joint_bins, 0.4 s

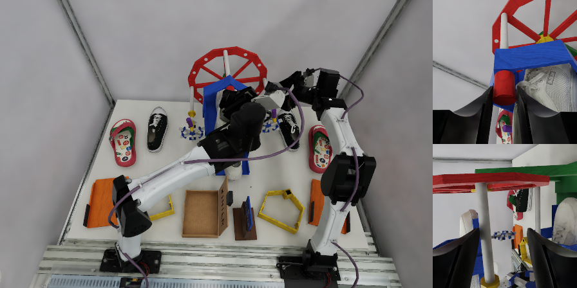R joints -3 121 116 -21 -52 60, 545 -172 302, 58 77 -27, -3 -31 -95, 60. L joints -59 109 115 -6 -63 49, 385 -5 439, 100 7 1, 6 -67 -74, 26. Camera -127 33 931, 57 0 -82, 3 -100 3

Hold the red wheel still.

133 134 136 127 132 130 178 128 128 128 128 128 128 0
